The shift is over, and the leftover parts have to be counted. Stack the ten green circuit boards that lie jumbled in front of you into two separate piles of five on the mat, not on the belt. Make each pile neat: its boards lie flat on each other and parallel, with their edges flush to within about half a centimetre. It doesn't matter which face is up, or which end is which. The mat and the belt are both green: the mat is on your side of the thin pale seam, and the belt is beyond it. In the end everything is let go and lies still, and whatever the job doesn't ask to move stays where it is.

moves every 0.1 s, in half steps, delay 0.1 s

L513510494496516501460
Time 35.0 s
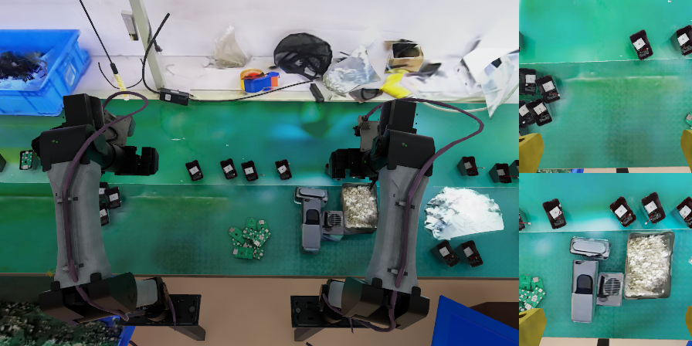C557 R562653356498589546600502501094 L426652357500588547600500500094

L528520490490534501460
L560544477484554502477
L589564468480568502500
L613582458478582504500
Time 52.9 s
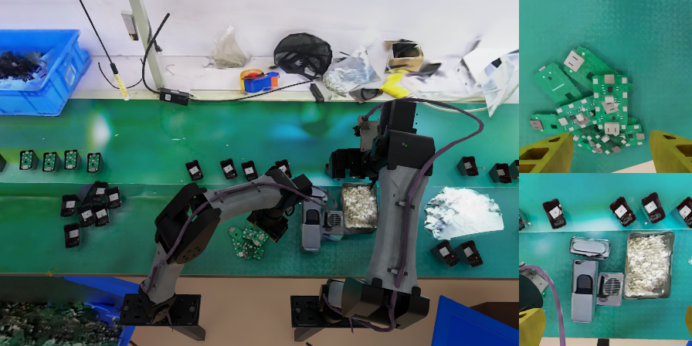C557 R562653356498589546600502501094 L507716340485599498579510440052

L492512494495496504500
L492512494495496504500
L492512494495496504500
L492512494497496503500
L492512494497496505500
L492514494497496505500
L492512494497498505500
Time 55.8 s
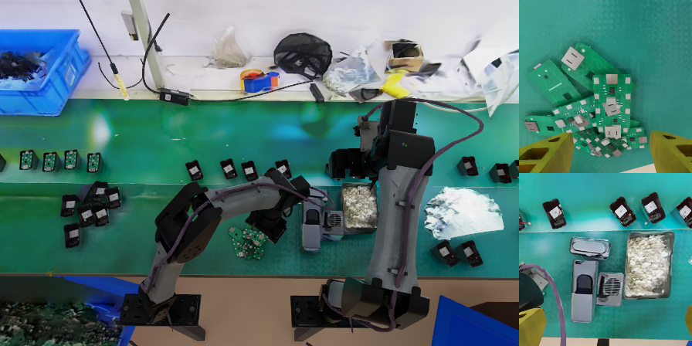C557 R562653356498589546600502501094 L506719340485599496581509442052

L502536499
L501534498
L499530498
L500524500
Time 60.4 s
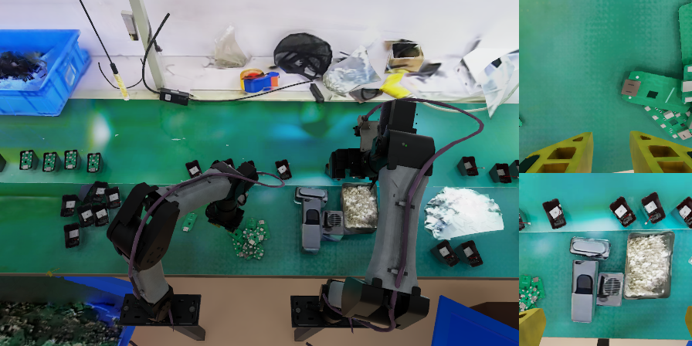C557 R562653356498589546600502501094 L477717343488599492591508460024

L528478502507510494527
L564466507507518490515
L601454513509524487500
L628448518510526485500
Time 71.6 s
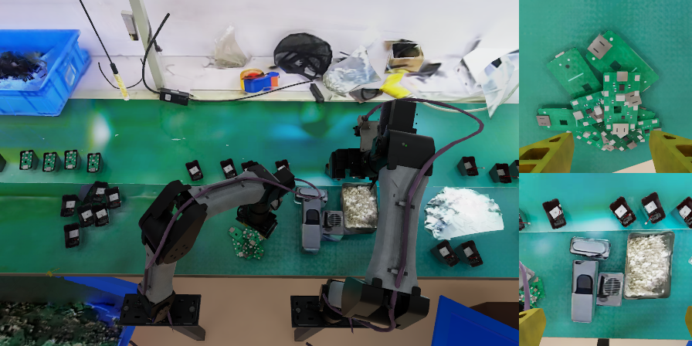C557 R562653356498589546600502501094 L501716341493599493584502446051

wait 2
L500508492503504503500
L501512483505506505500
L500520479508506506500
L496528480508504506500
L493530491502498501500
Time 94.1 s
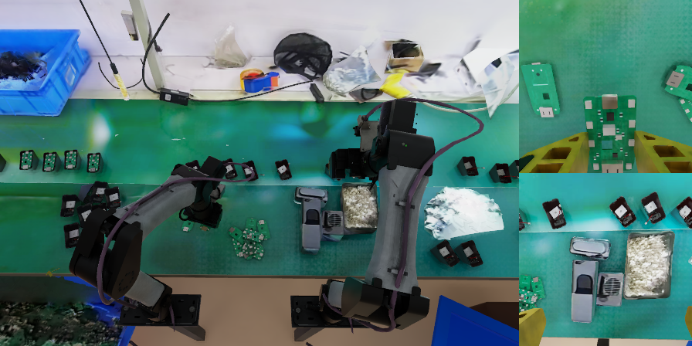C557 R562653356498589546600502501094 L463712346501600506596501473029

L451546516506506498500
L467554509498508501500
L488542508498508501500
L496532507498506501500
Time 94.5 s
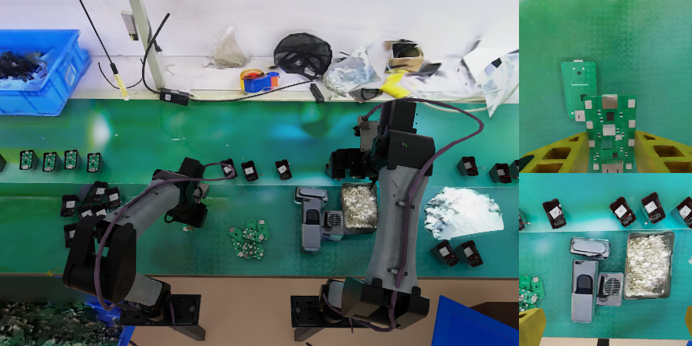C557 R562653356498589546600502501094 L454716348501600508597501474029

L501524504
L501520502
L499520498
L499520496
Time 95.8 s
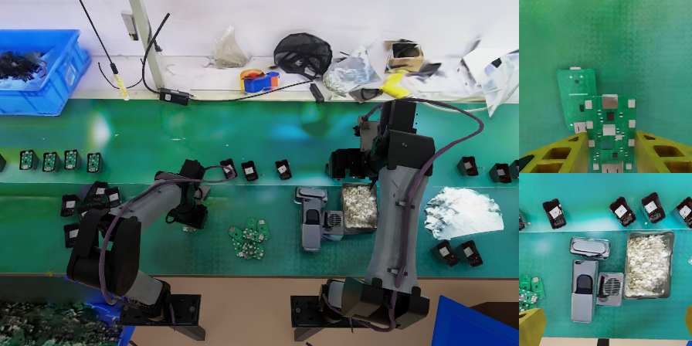C557 R562653356498589546600502501094 L454719348501600508596501472029

hold
L489506505
L480508512
L472518518
L467526524
L479532521
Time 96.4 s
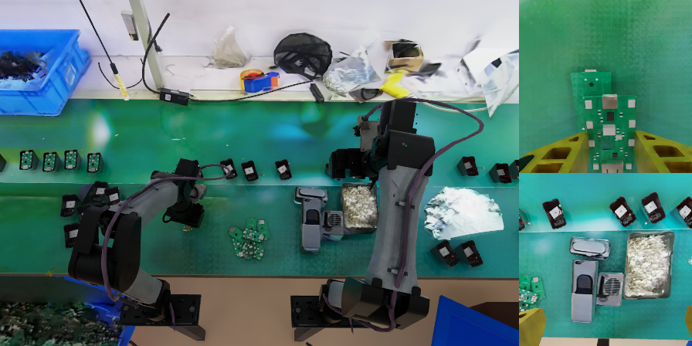C557 R562653356498589546600502501094 L450721350501600507596501473029

L487532514
L498526509
L502518508
L503508510
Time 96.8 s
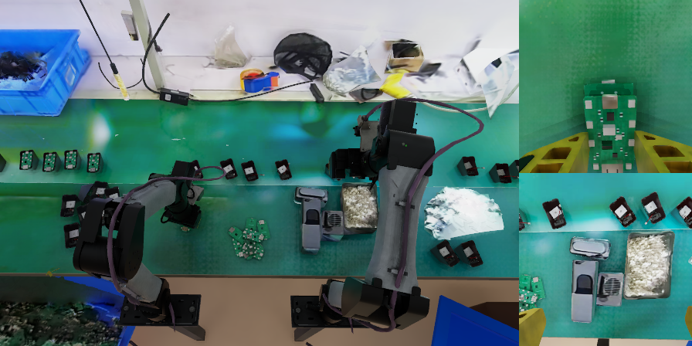C557 R562653356498589546600502501094 L447726351500600506596501472029

L502504508
L501500504
L501500502
hold
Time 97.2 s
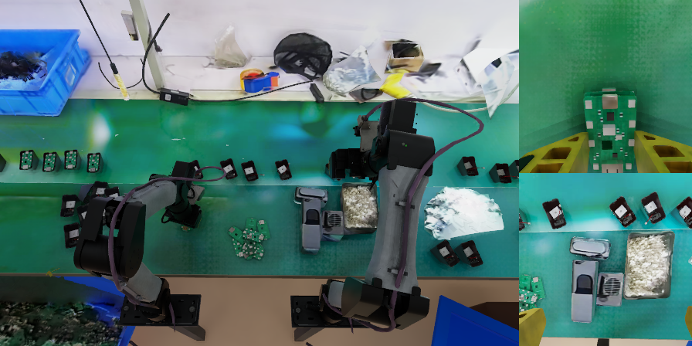C557 R562653356498589546600502501094 L448727352501600507596501472029

hold
L502500499500500500523
L502500501500500500523
L502502499500500500514
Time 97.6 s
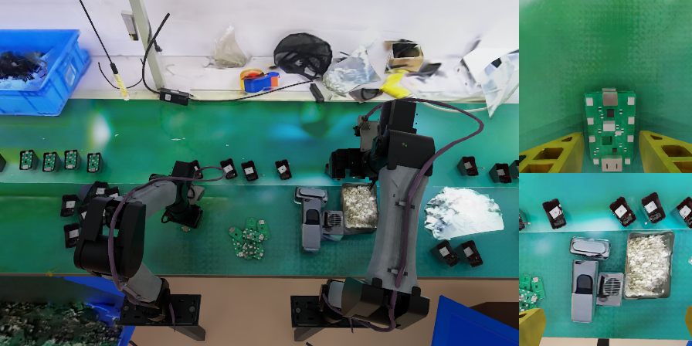C557 R562653356498589546600502501094 L448727352501600507596501472044

L500500500
L500500500
L502500499
L502486499
L500472500
L520442496496500501500
L538412495496500501500
L576410491495500504531
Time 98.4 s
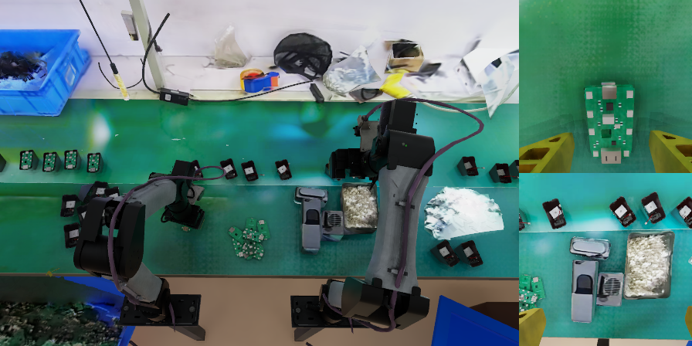C557 R562653356498589546600502501094 L448724352500600505596501472051

L606428476491498507531
L620454460484494509516
L617472452479490512500
L613482458479486514500
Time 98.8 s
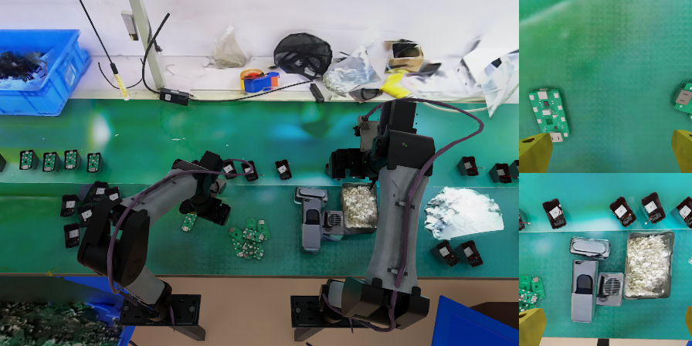C557 R562653356498589546600502501094 L467714350501600503594500466082

L614482461482486516500
L610484464484486515500
L608488463485488513500
L593498469492488509500
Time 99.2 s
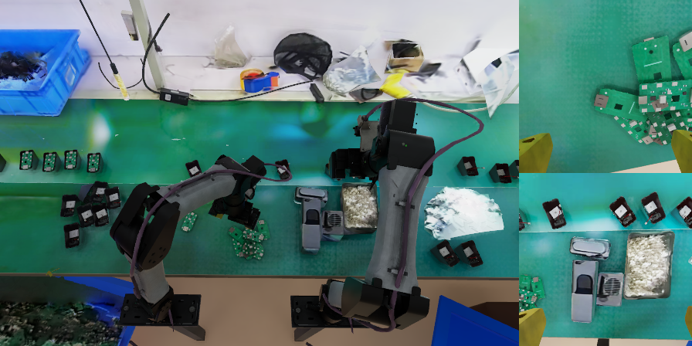C557 R562653356498589546600502501094 L490713346495600495594503466082

L581508477495490504500
L558506485499492502500
L546502493502494499500
L512506490499492504500
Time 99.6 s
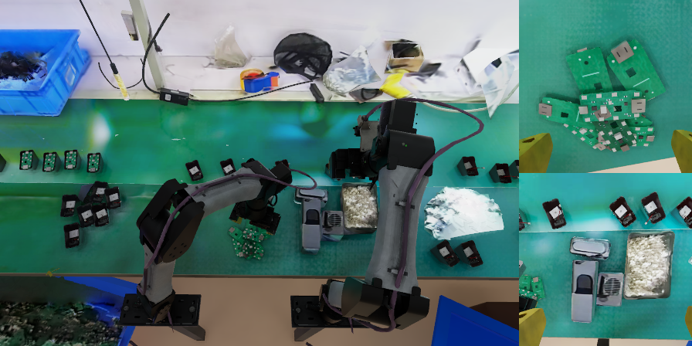C557 R562653356498589546600502501094 L500715343494600493594503467082

L484514488496490507500
L481514491494492508500
L483512490496494507500
L491504496498494507500
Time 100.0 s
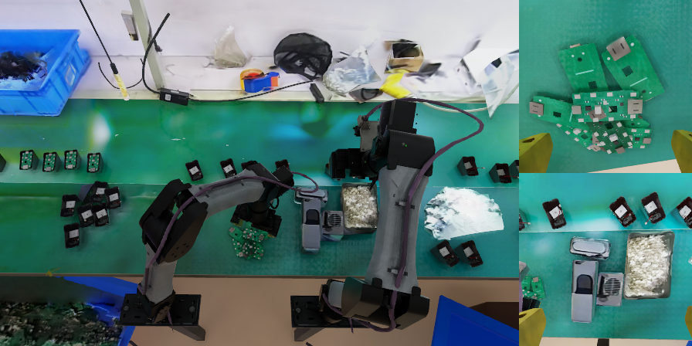C557 R562653356498589546600502501094 L500717342494599491595503469082

L493502496497496505500
L493502496497496505500
L493502496497496505500
L493502496497496505500
L493502496497496505500
L493502496497496505500
L493502496498496507500
L493502496499498504500
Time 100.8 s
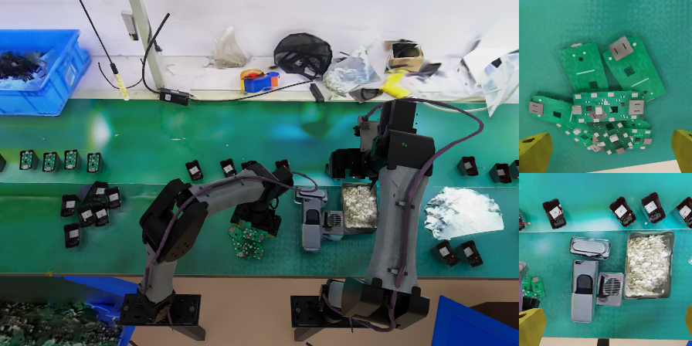C557 R562653356498589546600502501094 L500717342493599491595504470082

L495500495
L495496497
L495496497
L497496497
L497496497
L497496497
L497496497
L497496497
L497496497
L497496497
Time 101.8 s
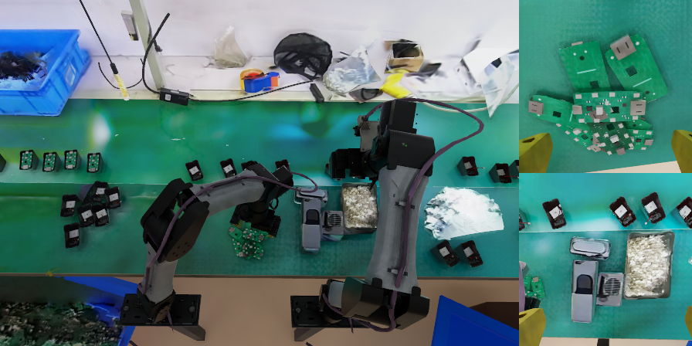C557 R562653356498589546600502501094 L500717342493599490595504471082

L497496497
hold
hold
hold
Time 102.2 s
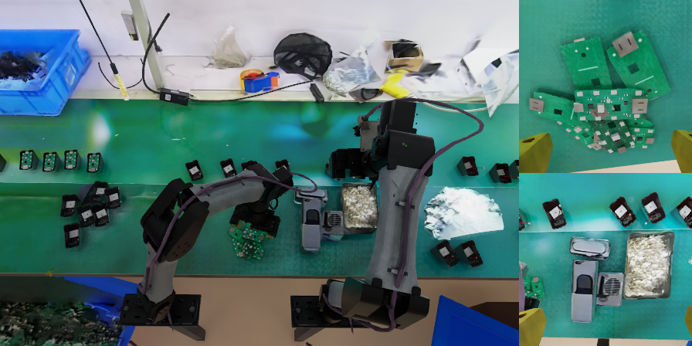C557 R562653356498589546600502501094 L500717341492599490596505471082

L500498500500508500470
L500498500501516498470
L500500500501536496484
L499502502500552494500
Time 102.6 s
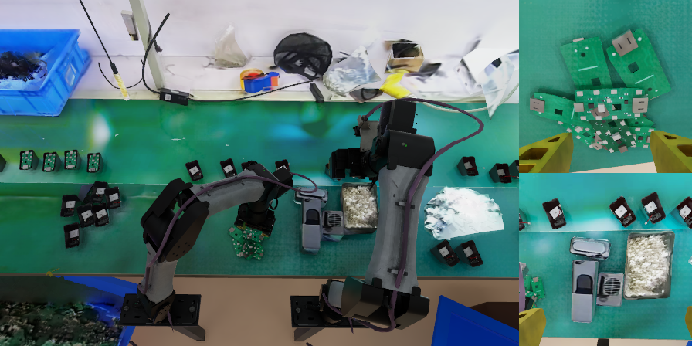C557 R562653356498589546600502501094 L499718341491599489594504467052

L501500504501574489500
L504500507500588485500
L507498509499604482500
L510496512498612478500
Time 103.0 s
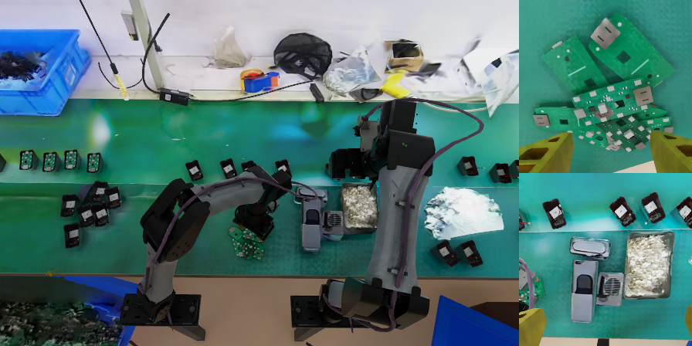C557 R562653356498589546600502501094 L498719340491599488580501440052

L511496509496618478500
L509496510494620479500
L509498510491618482500
L509500508489616484500
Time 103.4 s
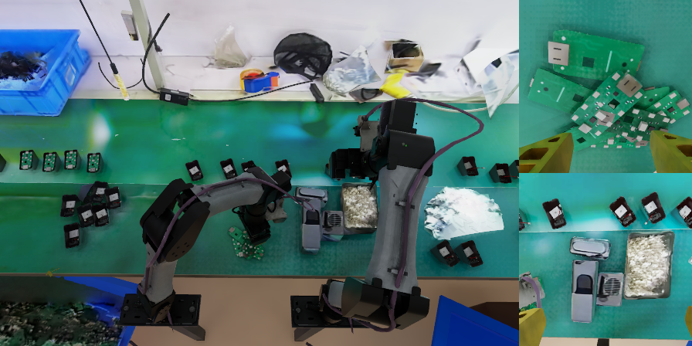C557 R562653356498589546600502501094 L498720340491599489531492405052

L509502508490606488500
L509504508490598494500
L509508508493578498500
L508510506496560501500
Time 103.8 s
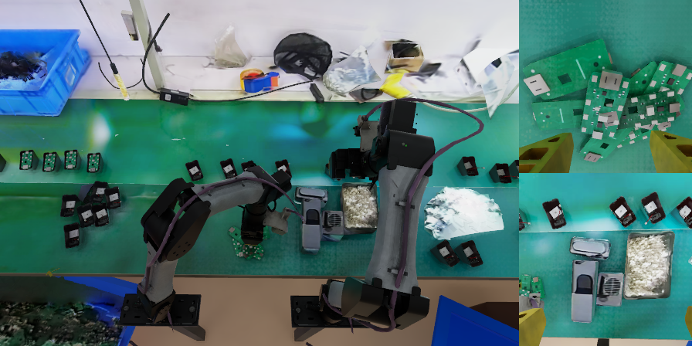C557 R562653356498589546600502501094 L498720341490599489486487402052

L505516505493536498500
L507520504491518492500
L509522504491510492500
L513524502493506491500
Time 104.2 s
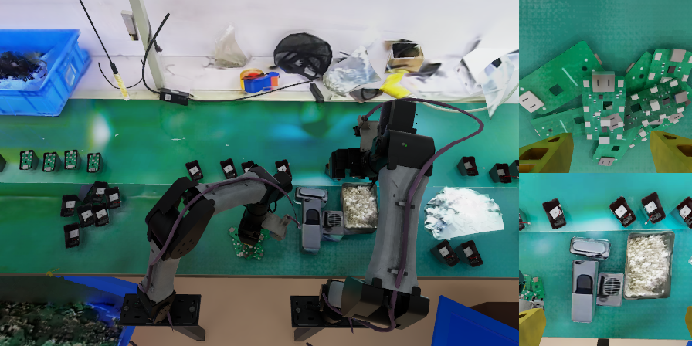C557 R562653356498589546600502501094 L497721341488598488473485405052

L511526501496504493500
L510526499496502495500
L508526500496502495491
L508524500496502495491
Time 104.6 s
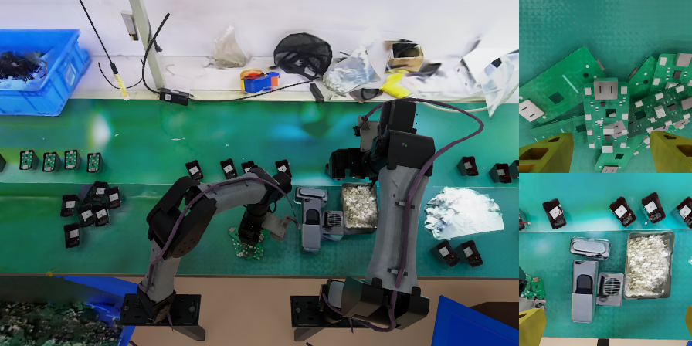C557 R562653356498589546600502501094 L498723341489599487473485405050

L508522500496502495495
L508520500496502495500
L508518500496502495500
L508516498495502497500
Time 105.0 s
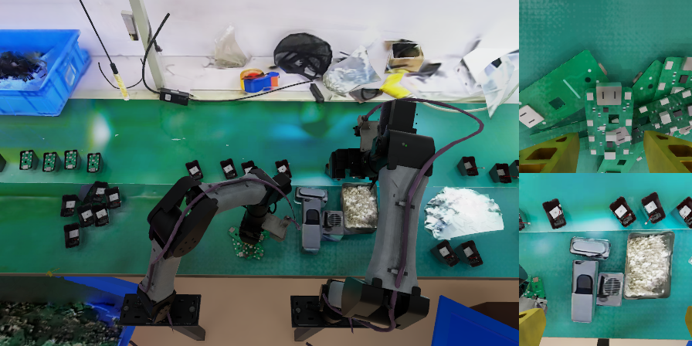C557 R562653356498589546600502501094 L498725341489599488473485405044

L506516498495502497500
L506514498495502497500
L508512498496502495500
L508510500496502495500
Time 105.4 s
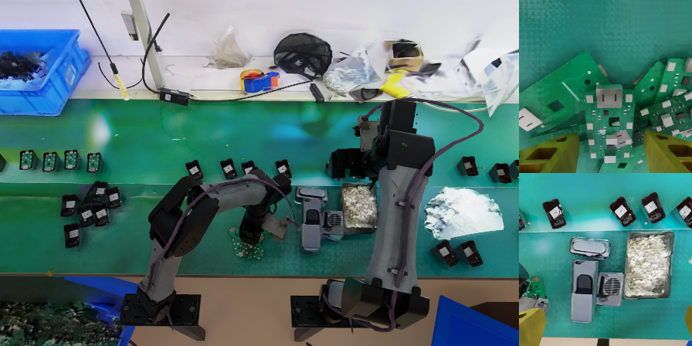C557 R562653356498589546600502501094 L498725341489599488473485405044

L508510500496502495500
L508510500496502495500
L508510500496502495500
L508510500496502495500
L508510498496502495500
L508510498496502495500
L506510498
L504508499
L504508499
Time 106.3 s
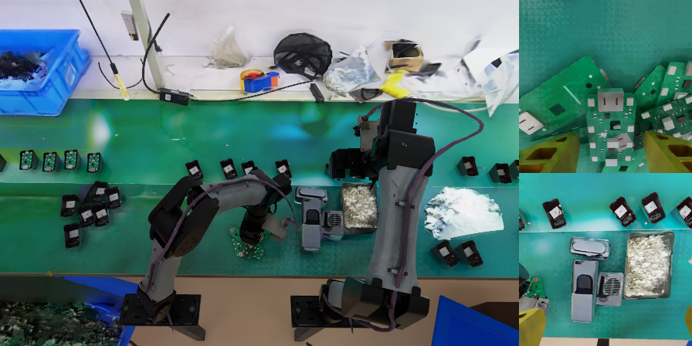C557 R562653356498589546600502501094 L498725341490599487472485405044

L502508499
L502508499
L502508499
L502508499
L502508499
L502508499
L501506498
L502504499
hold
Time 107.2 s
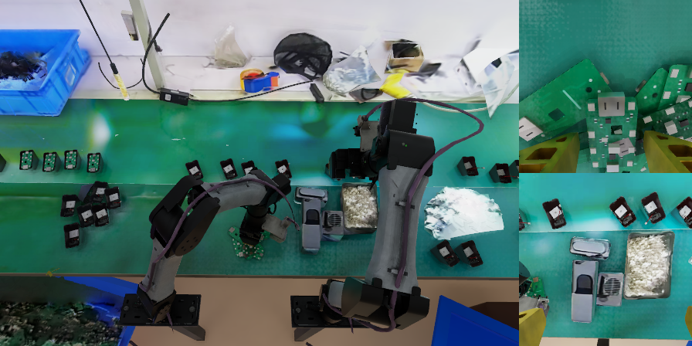C557 R562653356498589546600502501094 L499726341491599486472484405044

hold
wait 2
L500500500500500500480
L500500500500500500480
L500498500501500502490
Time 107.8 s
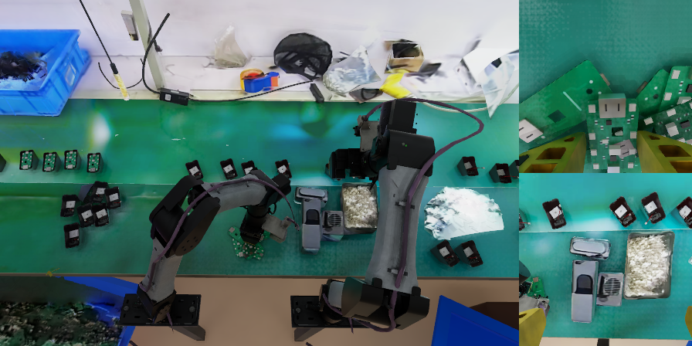C557 R562653356498589546600502501094 L499727341491599486471484405032

L500498500501500502495
L500498500501500502495
L500498500501500502495
L500486500500500500505
L500474500
L490450501500488500500
L483426505502478499500
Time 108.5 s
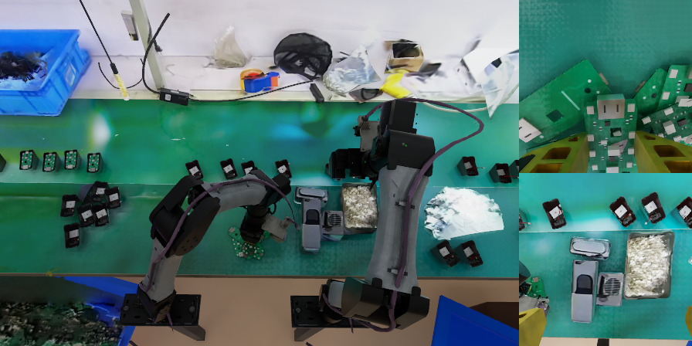C557 R562653356498589546600502501094 L498726341490598486472483406030

L460422512505450496500
L440422517510426493500
L421440516513404494500
L413460510512390497500
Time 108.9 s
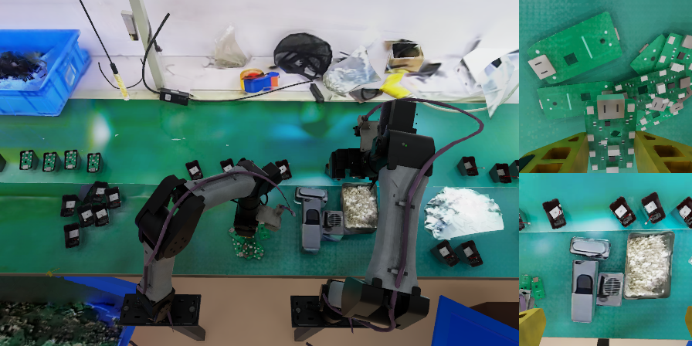C557 R562653356498589546600502501094 L492718344495599486494486401030

L418476511512380499500
L424478519518374497500
L425474530522374498500
L424470534527376499500
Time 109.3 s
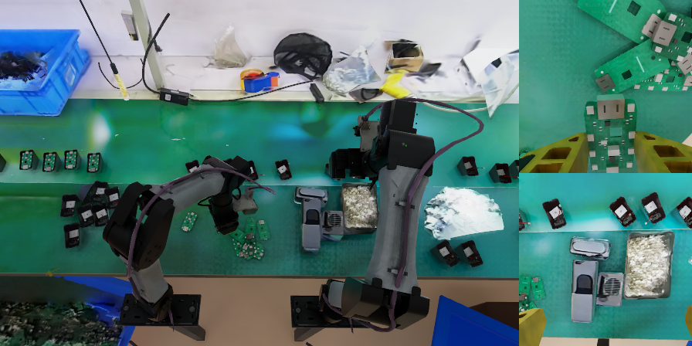C557 R562653356498589546600502501094 L475715345501599489557490418030

L419474538528384502500
L413480537527392507500
L414508533518418512500
L418532527510442514500
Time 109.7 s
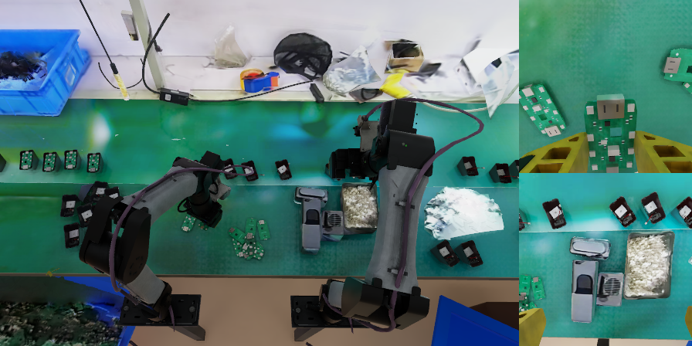C557 R562653356498589546600502501094 L463714347502600496589496454030

L446534522508468506500
L471530516506484498500
L492514515507492496500
L498504515508496498500
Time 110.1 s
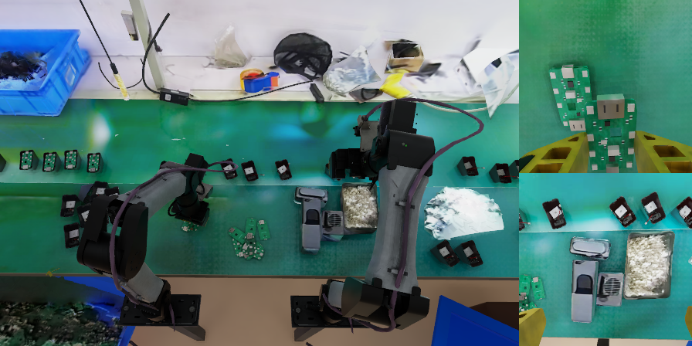C557 R562653356498589546600502501094 L454719349500600496596499471030

L501500512508498498500
L500498508506498500500
L498498507
L497498505
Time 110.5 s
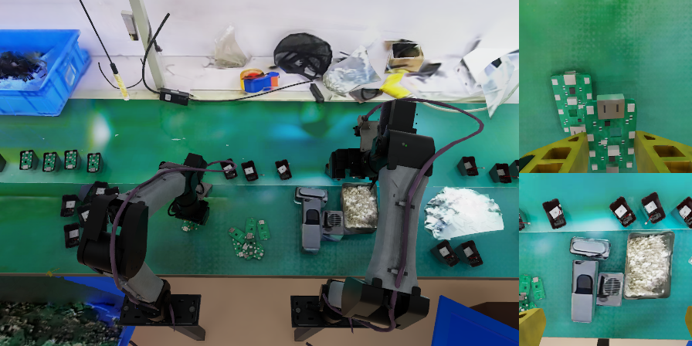C557 R562653356498589546600502501094 L455719350501600497596498472029

L497498505
L497498505
L497498505
L497498505
L497496505
L499496504
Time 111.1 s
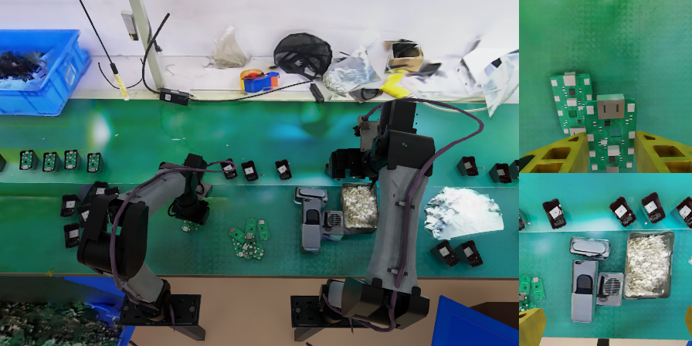C557 R562653356498589546600502501094 L455720350501600498596498472030

L499496504
L499496502
L499496502
L499496502
L499494502
L499494502
L499494502
L499494502
L499494502
L499496502
L499496502
L499496502
hold
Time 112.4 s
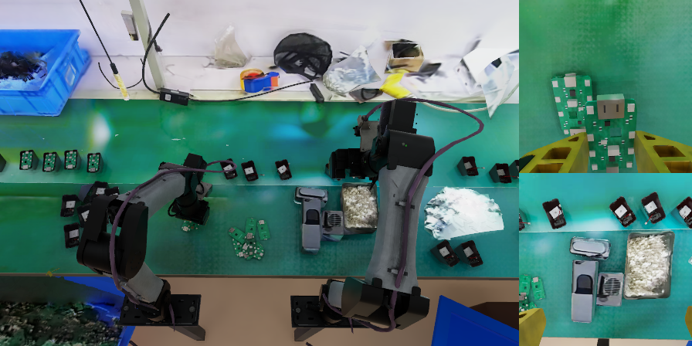C557 R562653356498589546600502501094 L455719350502600498596498473030

hold
L488500503501500498500
L477504508501502496500
L466514512500502494500
L462522513498504492500
L475532507498508492500
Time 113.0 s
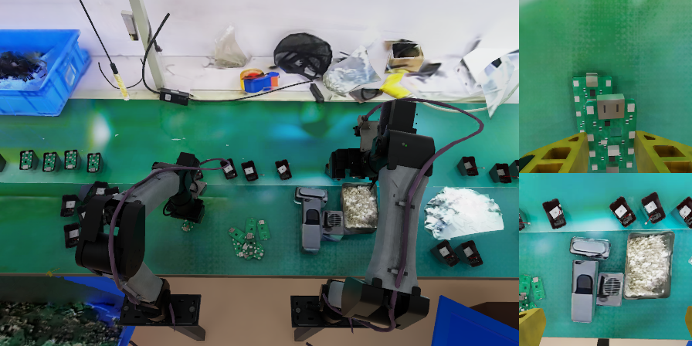C557 R562653356498589546600502501094 L449720352502600500597498476030

L490540503496508493500
L504538499496510493500
L508532500496508495500
L507520502498506494500
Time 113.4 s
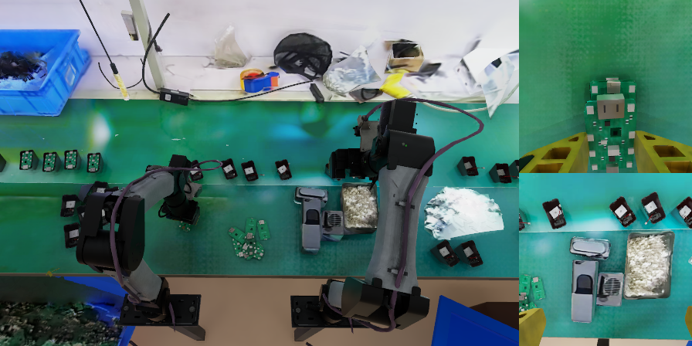C557 R562653356498589546600502501094 L447724352504600499597496474030

L507516502499504496500
L506512500497504497500
L505512496497504497500
L505512496495504497500
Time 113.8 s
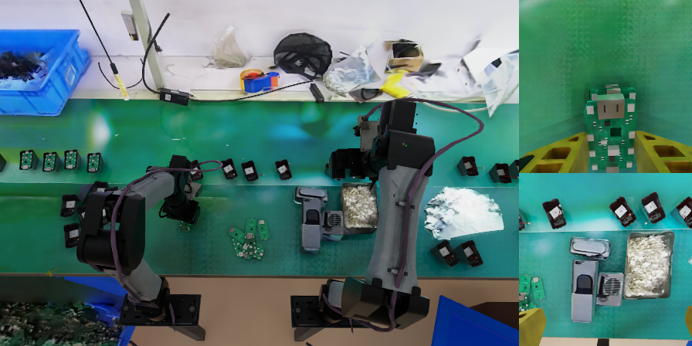C557 R562653356498589546600502501094 L447724353504600500596496474029

L505512496495504497500
L505512496495504497500
L505512496495504497500
L505512496495504497500
L505512496495504497500
L505510496495504497500
L505508496
L504504499
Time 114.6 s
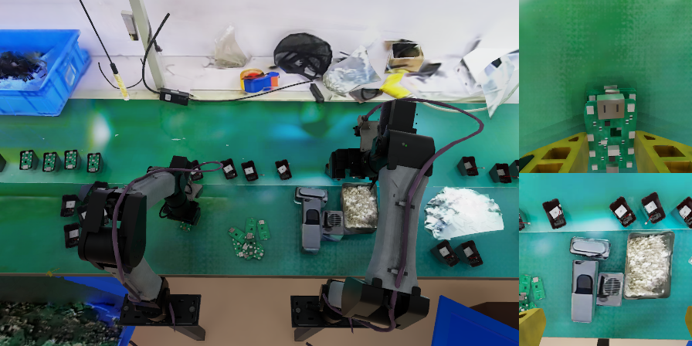C557 R562653356498589546600502501094 L447726352504600498596495473029

hold
hold
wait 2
L502502499499500498523
L502500499499500498523
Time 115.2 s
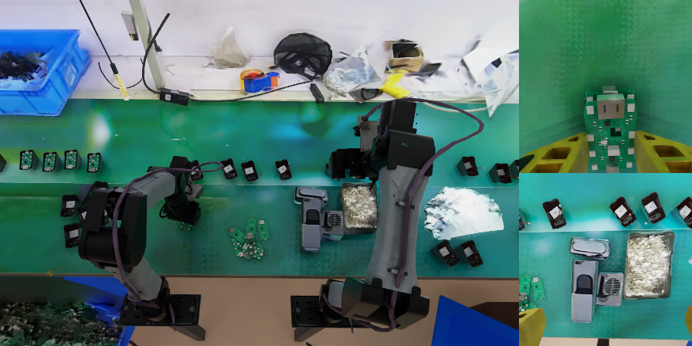C557 R562653356498589546600502501094 L448726352505600498596494472037

L500500500499500498514
hold
hold
hold
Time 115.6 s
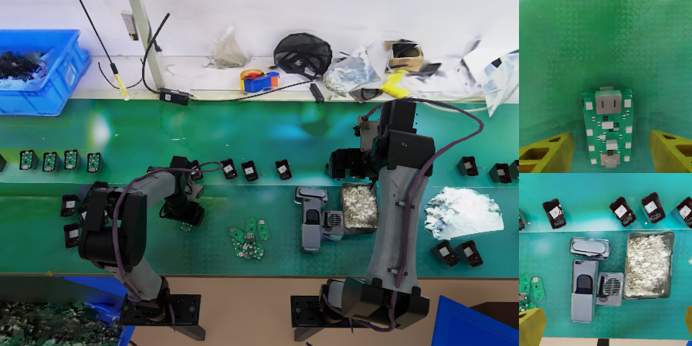C557 R562653356498589546600502501094 L448726352506600498596494472051

L500484500
L500468500
L530444498501492502500
L562422497502484501500
L601426490505474503500
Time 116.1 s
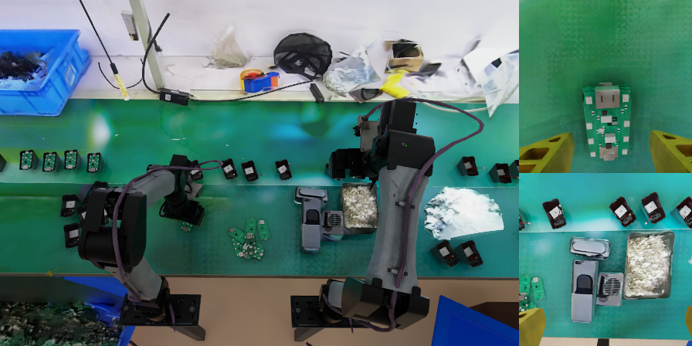C557 R562653356498589546600502501094 L449723352506600497596494473051

L626442481504464505500
L630462475500452508500
L625472479501442510500
L621480486501438512500
